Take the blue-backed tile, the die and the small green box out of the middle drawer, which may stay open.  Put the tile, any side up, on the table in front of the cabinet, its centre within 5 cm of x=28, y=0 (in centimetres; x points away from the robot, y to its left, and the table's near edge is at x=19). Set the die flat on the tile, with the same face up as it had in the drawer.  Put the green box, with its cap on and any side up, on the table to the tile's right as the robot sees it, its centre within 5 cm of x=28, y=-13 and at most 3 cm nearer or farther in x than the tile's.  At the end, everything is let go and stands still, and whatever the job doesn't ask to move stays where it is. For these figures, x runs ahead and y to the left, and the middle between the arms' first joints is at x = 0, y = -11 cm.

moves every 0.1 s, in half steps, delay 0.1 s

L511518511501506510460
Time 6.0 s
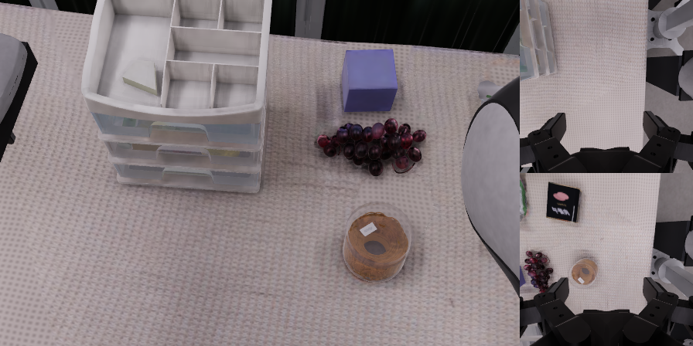C563 R560632302499600502488501401085e549550183 L437635313500600498487498401085e423550197

L523538523501510522460
L550572542503522536463
L562590556506532544473
L569598562514548543483
L568598560517560538493
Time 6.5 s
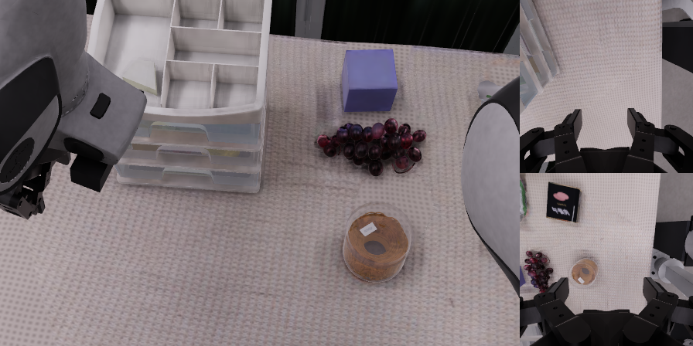C563 R560632302499600502488501401085e549550183 L445647320477597502471495404051e428545211

L561590552518568528500
L557584547517570520500
L548572544517572510500
L545566538517574506500
L542560531514574502500
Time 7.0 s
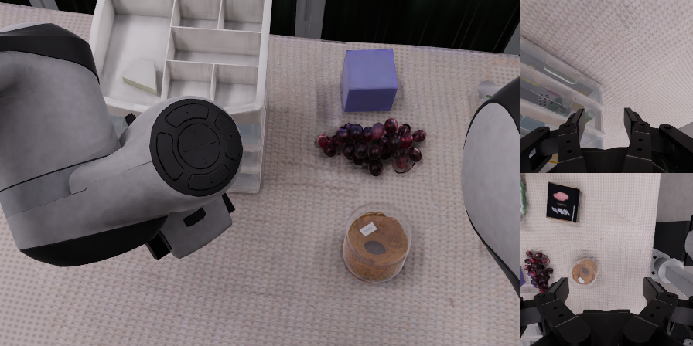C563 R560632302499600502488501401085e549550183 L463671334469587540417496445044e436542235

L544556530512574500500
L544550527510568497500e488514596
L539548521507564495500e486518595
L528540514505552495500e490518574
L522530511503540496500e493516557
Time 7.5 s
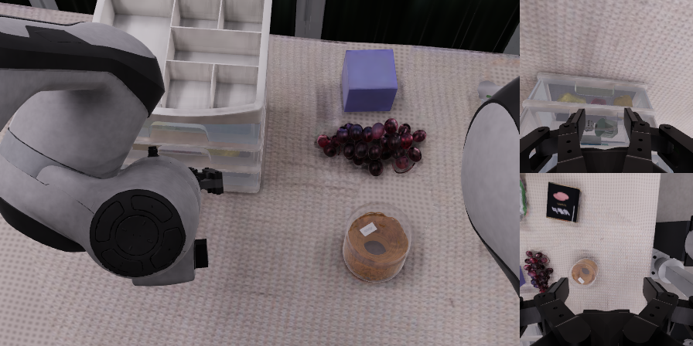C563 R560632302499600502488501401085e549550183 L472682339495583556400498494044e435544251

L511514509501518496500
L505500505
L502496500
hold
hold
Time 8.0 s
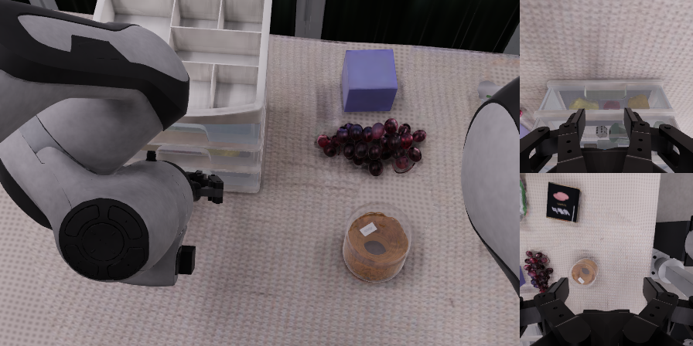C563 R560632302499600502488501401085e549550183 L474685341504582557400500507044e434546259

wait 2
L501510520
L503522540
L504524546
L503516536
L500500516
L501498504
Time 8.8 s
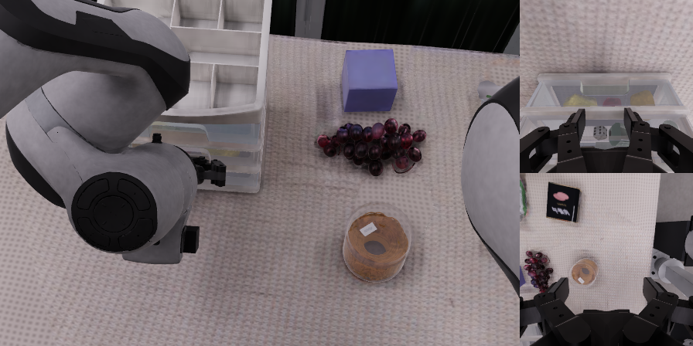C563 R560632302499600502488501401085e549550183 L474688348504582557400500507044e433549266

hold
hold
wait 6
L501498504500500500518
L501498504500500500518
L501498504500500500517
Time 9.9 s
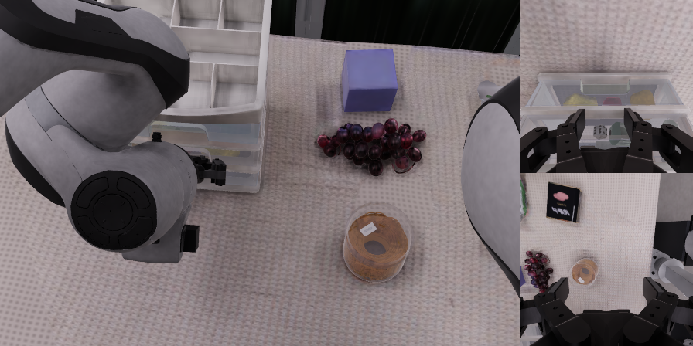C563 R560632302499600502488501401085e549550183 L474688348504582557400500507049e433549266

L500500502500502502508
L500500486500500500508
L498500472500500500508
L497500444500500500508
L494500424500500500509
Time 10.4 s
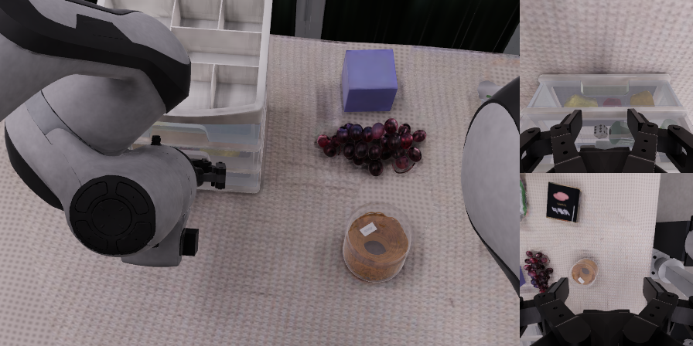C563 R560632302499600502488501401085e549550183 L474688347504582557400500507053e434549265

L494500410500500500509
L494500406502500500509
L495500412502500500509
L495502418500500500509
L496502442500500500509
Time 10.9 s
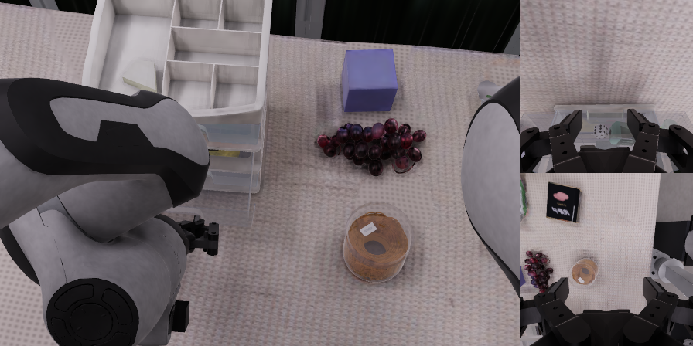C563 R560632302499600502488501401085e549550183 L472688324504582557400500507053e436544250

L497500458500500500509
L499500480500500500509
L499502490500502500509
L499502496498502500509
L500502498498500500509
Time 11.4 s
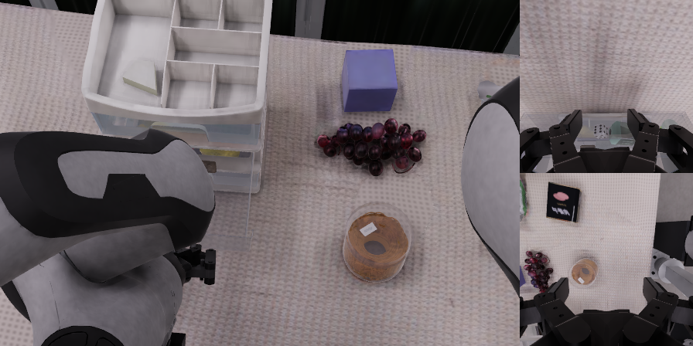C563 R560632302499600502488501401085e549550183 L472688318504582558400500507053e437543243

L500502498498500500509
L500502498500500500509
L500502498500500500509
L500502498500500500509
L500502498500500500509
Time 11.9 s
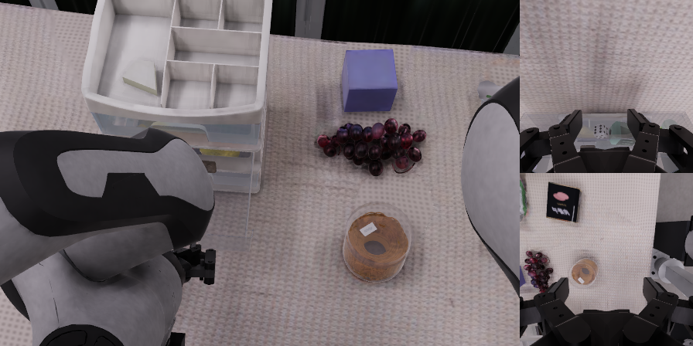C563 R560632302499600502488501401085e549550183 L472688318504582557400500507053e437543243

L500502498500500500493
L500500498500500500493
L500500498500500500493
hold
hold
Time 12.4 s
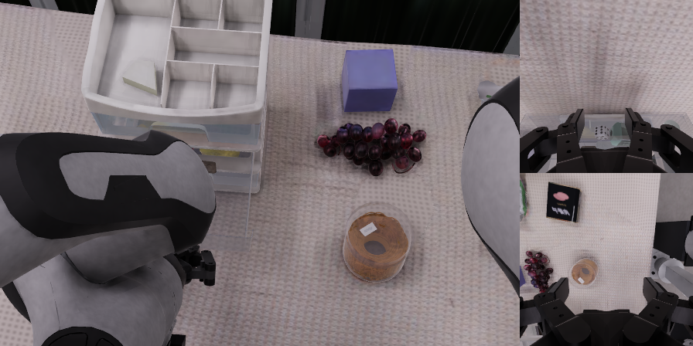C563 R560632302499600502488501401085e549550183 L472688317504582557400500507046e437543243

hold
L500500500
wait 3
L498488486
L497476474
L497448474502500500500
L498430484506500499500
L502432512506500501500
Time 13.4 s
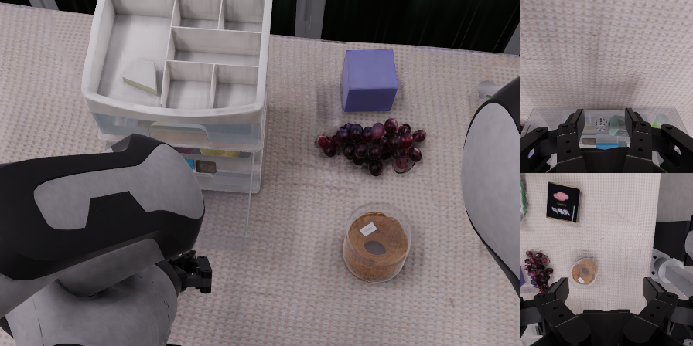C563 R560632302499600502488501401085e549550183 L472681314504581559400500507046e438542233

L502448530506500501500
L506482564
L511502585498502500500
L511518587494502501500
L508520576492502501500
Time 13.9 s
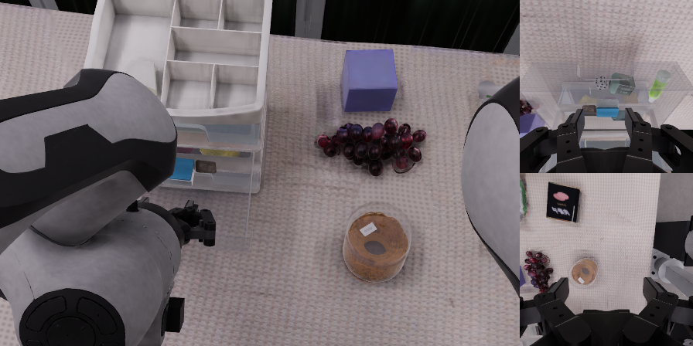C563 R560632302499600502488501401085e549550183 L473673324504578562400499507046e439543229

L506510548
L508508531
L504504514
L503502506
hold
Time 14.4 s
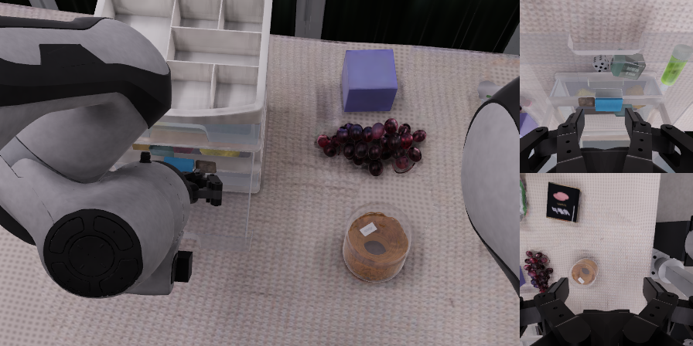C563 R560632302499600502488501401085e549550183 L474676337504581559400499507046e436543246

hold
L496516513498506500510
L491530525498512500510
L493542535498510498507
L498542534
L507526521
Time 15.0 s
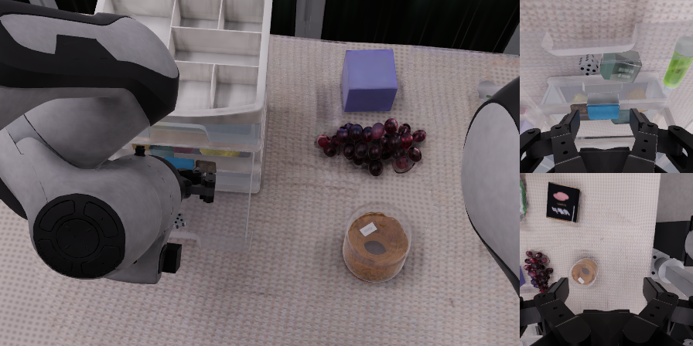C563 R560632302499600502488501401085e549550183 L472682342507581558401499513056e434545255

L506518513
L503506508
L503502504
hold
hold
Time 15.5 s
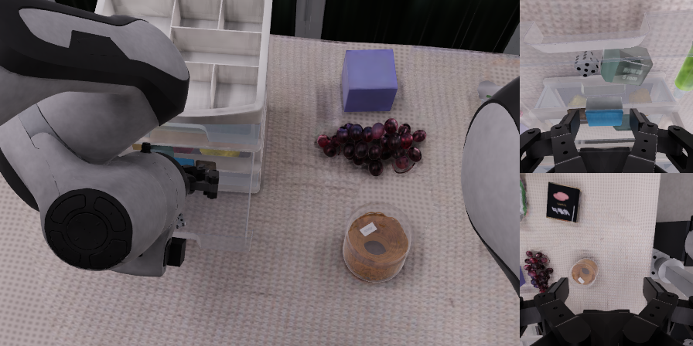C563 R560632302499600502488501401085e549550183 L473685344507581558401499513056e433547261

hold
L502500500500500500460
L502500500500500500460
L500500500500500500460
L500500500500500500460
L499474490500500500462
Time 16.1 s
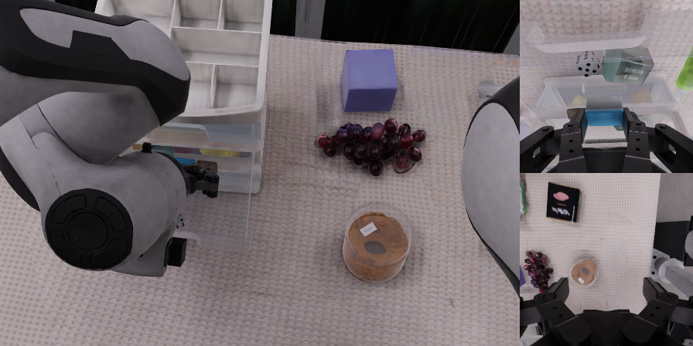C563 R560632302499600502488501401085e549550183 L473685344507581558401499513038e433547259

L497450480500500500462
L492414457504492501462
L490402441506482501490
L493428416513456506490
L496456406519434508490
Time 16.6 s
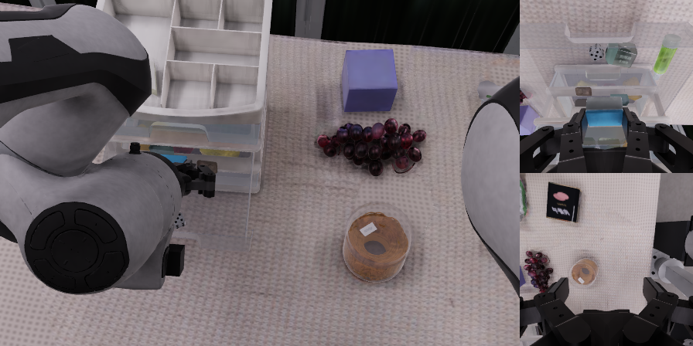C563 R560632302499600502488501401085e549550183 L473669336502579561400500504038e437543237

L494490394522416511490e509526339
L493498382524404511490e493522384
L489528372517398506490e503508463
L494562366510398501490e520494548
L507598400493428493490
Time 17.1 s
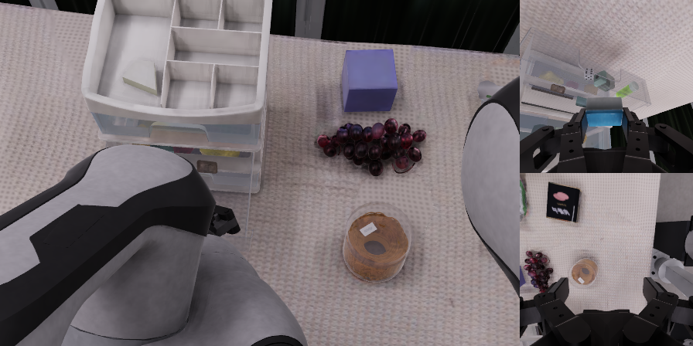C563 R560632302499600502488501401085e549550183 L471669313459569559418501442038e441545215

L518612453482458484490
L500604488481474480490
L504590483486482486490
L512564486495492491490
L506556497497496496490
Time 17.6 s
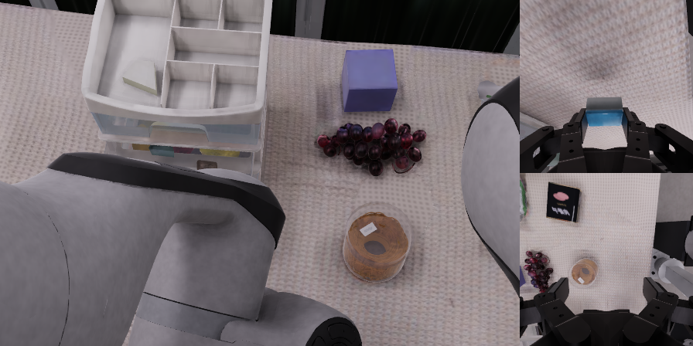C563 R560632302499600502488501401085e549550183 L474694300451580534442499418038e444546250

L499542504
L502530502
L502510502
hold
hold
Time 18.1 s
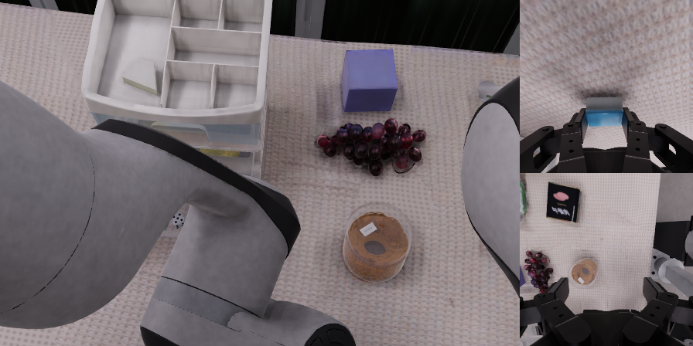C563 R560632302499600502488501401085e549550183 L474702300451581533443500418038e443551266

hold
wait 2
L500498502500500500514
L500498502500500500510
L500498500500500500510
hold
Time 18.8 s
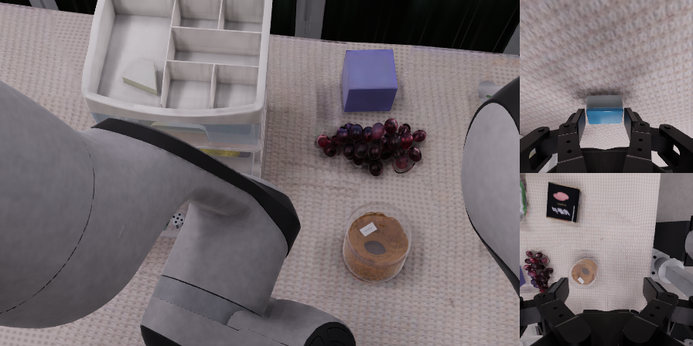C563 R560632302499600502488501401085e549550183 L474702300451581533443500418046e443550264

L499474492
L498448488
L496406499490508499500
L493386505480514499500
L489376528467526494500e483492276
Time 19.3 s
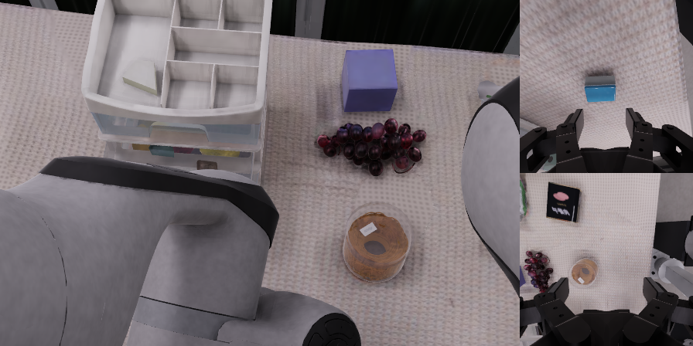C563 R560632302499600502488501401085e549550183 L473690299452582531441496419048e444545245

L491368539459540491500e450504335
L493392551454560484500e435502404
L488412564451576480500e431498451
L489440568452588476500e436494488
L487462570454594474500e442492522
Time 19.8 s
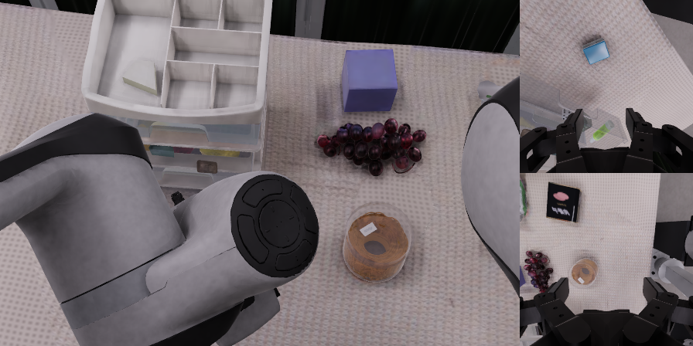C563 R560632302499600502488501401085e549550183 L471671309464591522418481445048e438544218

L485478573456598473500e450490547
L486486575458602471500e458490566
L487494570462594473500e468492577
L487500568466588474500e478494581
L487512558471574480500e490496580
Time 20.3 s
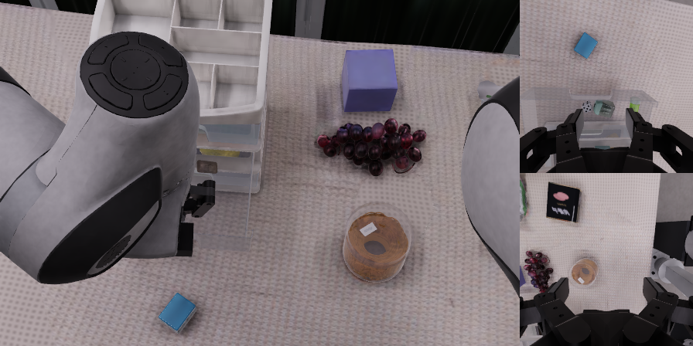C563 R560632302499600502488501401085e549550183 L469667321489599511401488504048e431542226

L488522546478558483500e502500578
L495532527487532490500
L501534508496508497500
L507518495
L502506498
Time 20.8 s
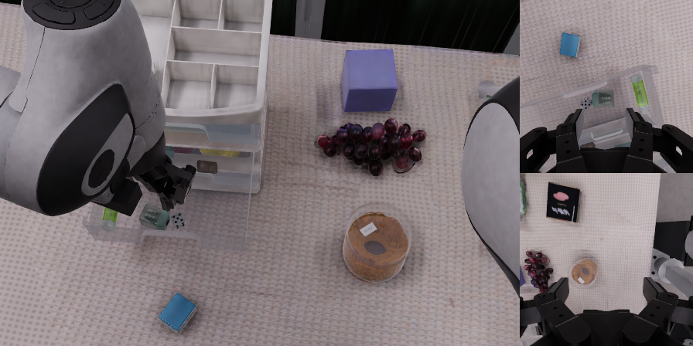C563 R560632302499600502488501401085e549550183 L467672328500600500407500536048e431542239

hold
hold
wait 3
L500520500500498500500
L500540500500496500500
L502554502
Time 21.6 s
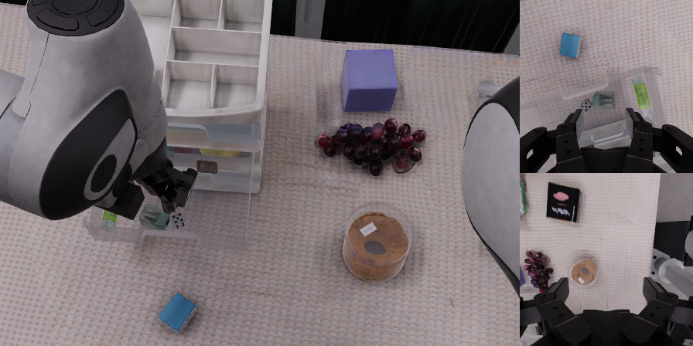C563 R560632302499600502488501401085e549550183 L467675328500600500406500535048e431542240

L503550504
L503532504
L502520502
L502510500
hold
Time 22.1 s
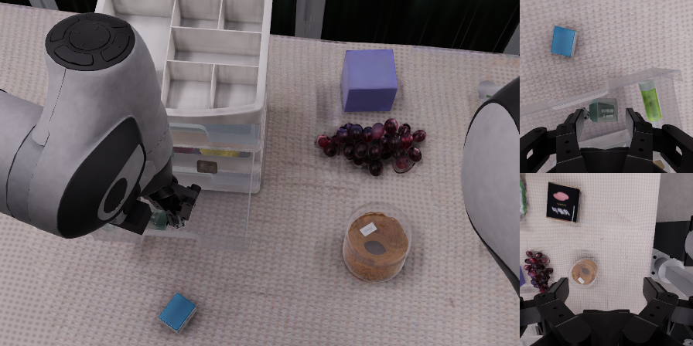C563 R560632302499600502488501401085e549550183 L467684328500600500406500535048e434544248

hold
hold
hold
L502500500500498500460
L500500500500498500460
L500500500500500500460
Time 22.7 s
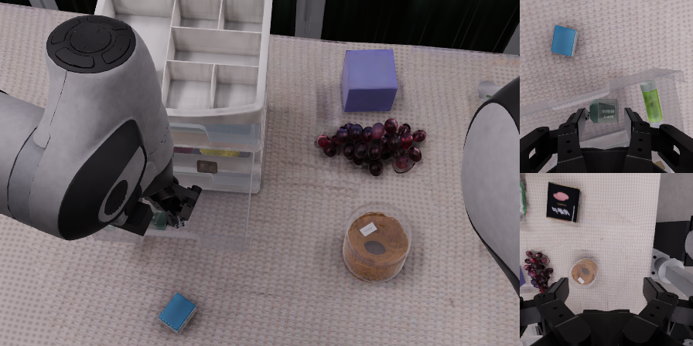C563 R560632302499600502488501401085e549550183 L467684328500600500406500534039e434544248

L500498500500500500466
L500474500500500500469
L500450500500500500469
L507420491500500500469
L516410480
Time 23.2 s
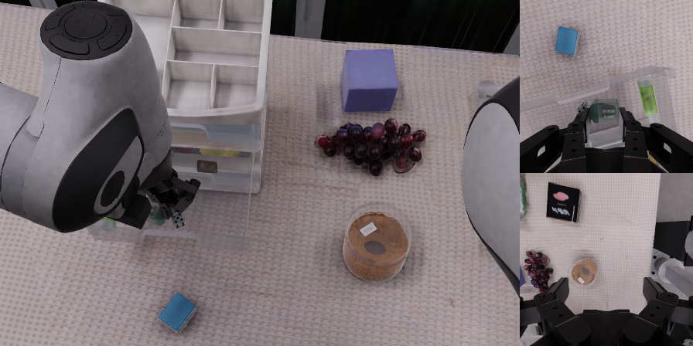C563 R560632302499600502488501401085e549550183 L467678328500600501406500534031e433543243

L540436452
L560464434
L580506417
L586524416
L583554429
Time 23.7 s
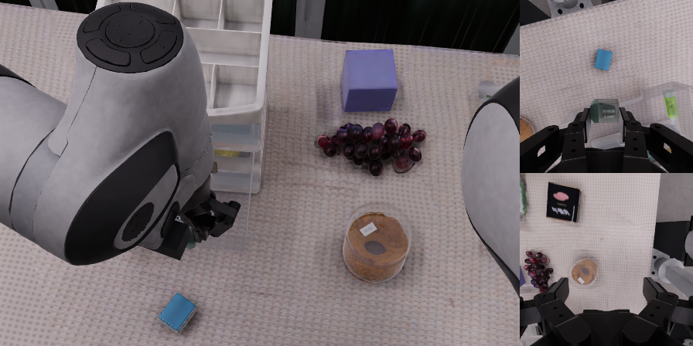C563 R560632302499600502488501401085e549550183 L481668314500600500406500534031e430542230

L579576441
L569590459
L564586467
L549570477
L538564483
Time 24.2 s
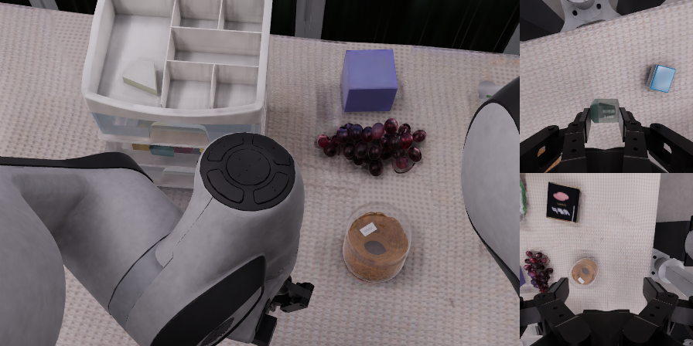C563 R560632302499600502488501401085e549550183 L500688300500600500406500534031e441544243

L523556491
L512550496
L504534503
L501522504
L501508504
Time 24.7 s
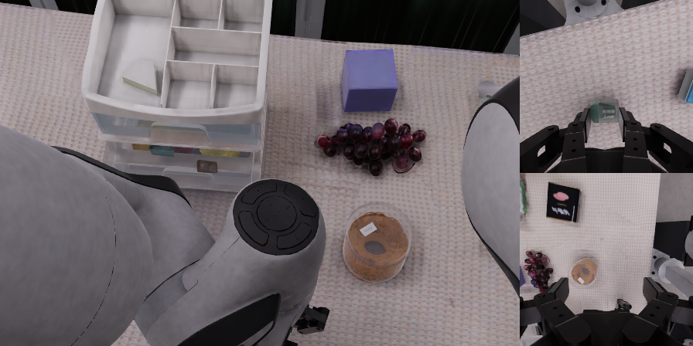C563 R560632302499600502488501401085e549550183 L504700298500600500406500534031e449548255

L500502500
hold
hold
L500498502500500500514
L500498502500500500512
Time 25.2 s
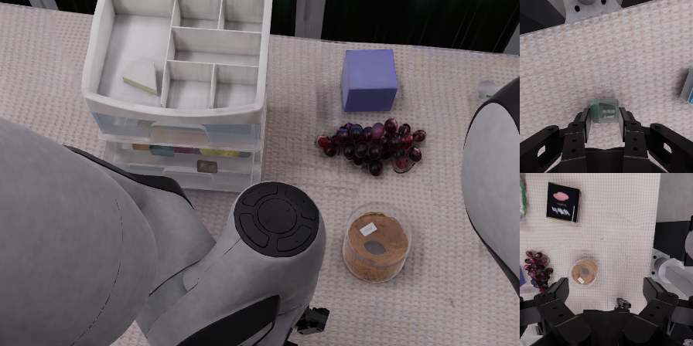C563 R560632302499600502488501401085e549550183 L504701298500600500406500534031e450548256

L500498502500500500512
L500498500500500502506
L498472500500498502500
L498444502
L483404512496480499500
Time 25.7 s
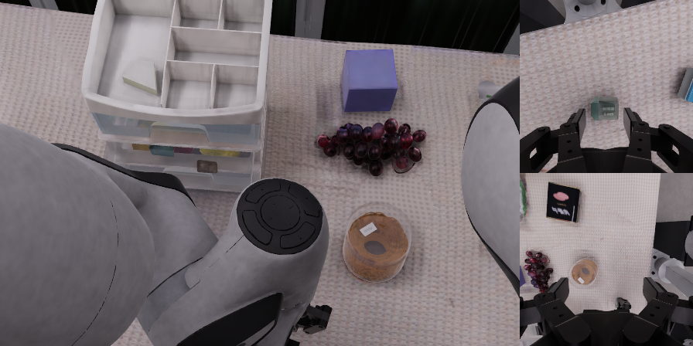C563 R560632302499600502488501401085e549550183 L504698299499600501406499533043e448547253

L468386518492462499500
L449392539492452499500
L442408552492448501500
L427450572490450501500
L418474585490454499500
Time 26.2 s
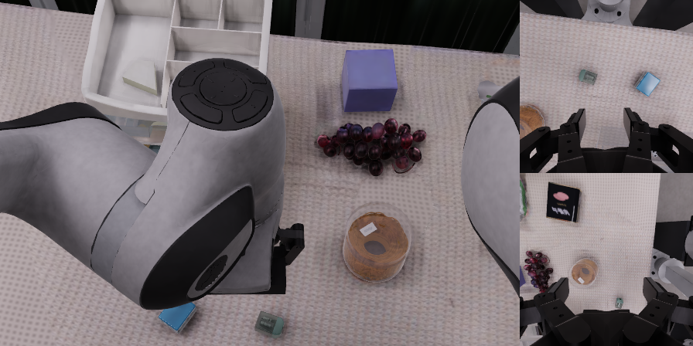C563 R560632302499600502488501401085e549550183 L493672308501600495400501495043e434542235

L421498587494462499500
L430506580494468501500
L451510559496478503500
L462510545496482501500
L479516523498490500500
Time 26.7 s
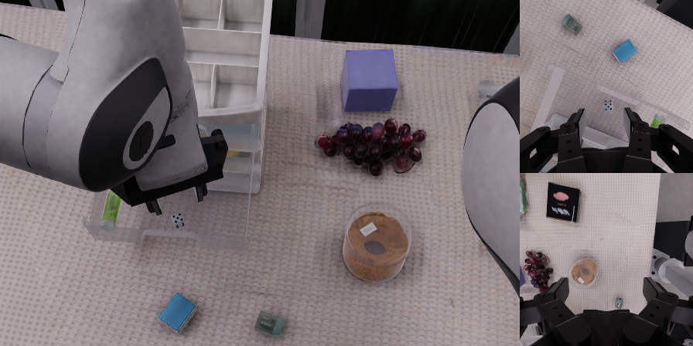C563 R560632302499600502488501401085e549550183 L475671327503600491407500464043e434543243

L489524509
L501518504
L502508502
hold
hold
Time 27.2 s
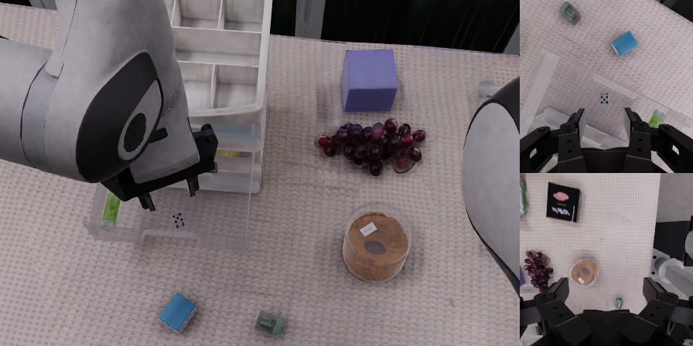C563 R560632302499600502488501401085e549550183 L473675329504599490408499462043e435543247

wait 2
L500520500500496500480
L500540498500496500480
L502554498500498500484
L504550497500498500494
L504532499
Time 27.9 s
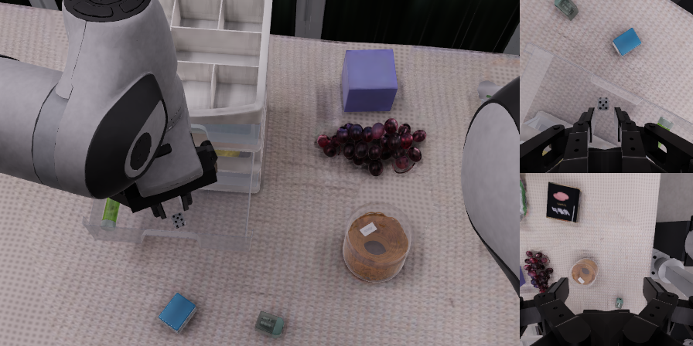C563 R560632302499600502488501401085e549550183 L473681329503599490408499460023e436544251

L504522499
L504510499
L502504500
hold
hold
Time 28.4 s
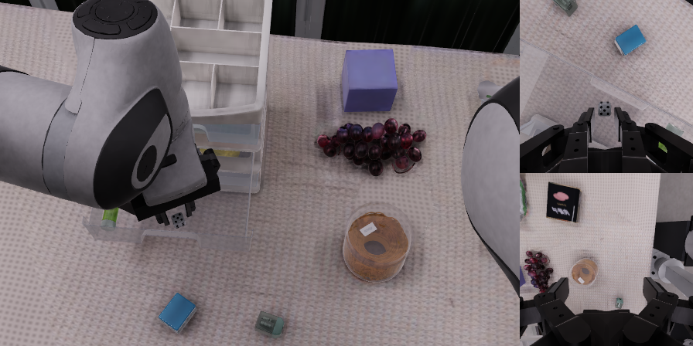C563 R560632302499600502488501401085e549550183 L473686328503599490408499460023e437545254

L502500500500500498476
L502500500500500498476
L500500500500500500480
L500500500500500500487
L498476502500500500487
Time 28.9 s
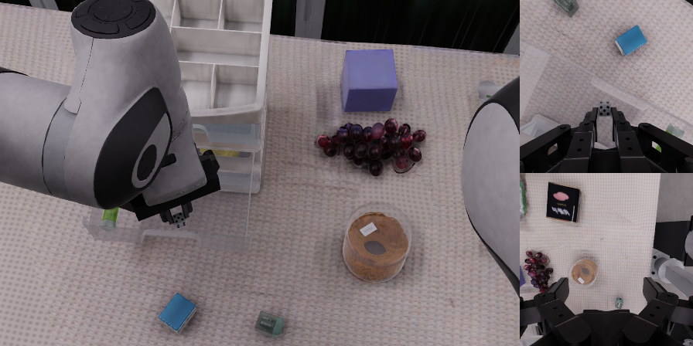C563 R560632302499600502488501401085e549550183 L473686328504599490409499460014e437545253

L497452504500500500487
L496422497
L494414487
L496438452
L498464426
